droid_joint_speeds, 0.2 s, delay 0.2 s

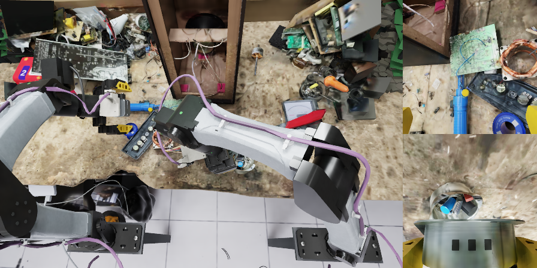R joints 60 123 105 -85 19 -42, 228 -20 111, 18 -34 -92, 96 26 9, 71. L joints 10 90 63 -46 44 102, 336 253 152, 32 -65 -69, -91 -1 -41, 92. Camera 0 -6 726, 41 7 -91, 3 -100 -7

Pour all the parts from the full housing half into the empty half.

[0.24, 0.21, 0.09, 0.09, 0.26, -0.36, 0.35, 0.00, 0.00, 0.00, 0.00, 0.00, 0.00, 0.00]
